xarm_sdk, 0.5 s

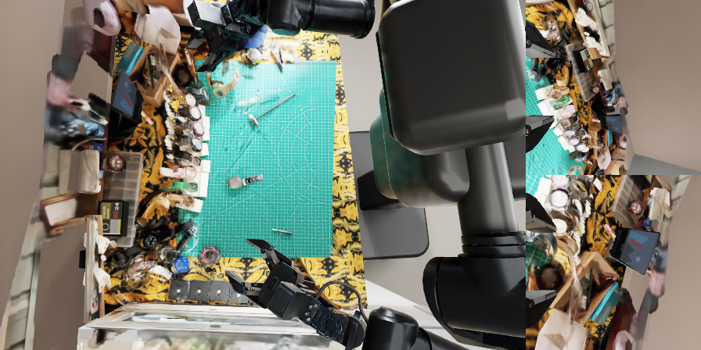R 423 -324 164, 75 16 -65, 25 -97 4, 65. L 323 185 313, 75 -53 -40, -57 -82 2, 65. Camera 278 133 1011, -1 -16 -99, -100 7 0
right.set_servo_cartesian([423.3, -324.4, 164.3, 176.5, -49.7, 16.9])
right.set_gripper_position(522)
left.set_servo_cartesian([323.4, 185.0, 313.4, 177.7, -66.4, -32.7])
left.set_gripper_position(522)

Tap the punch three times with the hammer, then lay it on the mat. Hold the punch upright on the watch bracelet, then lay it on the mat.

right.set_servo_cartesian([391.3, -315.1, 159.7, 173.6, -45.4, 19.3])
right.set_gripper_position(515)
left.set_servo_cartesian([361.8, 165.5, 339.7, 170.2, -57.5, -38.6])
left.set_gripper_position(520)
